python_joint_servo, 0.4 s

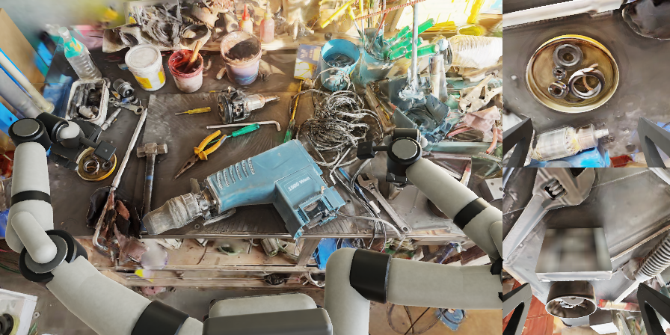R joints -21 113 1 -140 6 48 -88, 358 -406 87, -7 -29 -95, 94 -35 4, 88. L joints -85 55 -71 -49 -9 -38 -78, 488 449 91, 7 16 -99, -90 43 1, 89. Camera -14 14 906, 45 -2 -89, -9 -100 -2
right.servo_j([-0.366, 1.964, 0.014, -2.437, 0.111, 0.836, -1.544])
right.gripper.move(0.088)
left.servo_j([-1.479, 0.952, -1.234, -0.862, -0.162, -0.663, -1.355])
left.gripper.move(0.089)

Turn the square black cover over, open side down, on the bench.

right.servo_j([0.142, 2.261, 0.637, -2.491, 0.102, 1.043, -1.732])
right.gripper.move(0.090)
left.gripper.move(0.090)
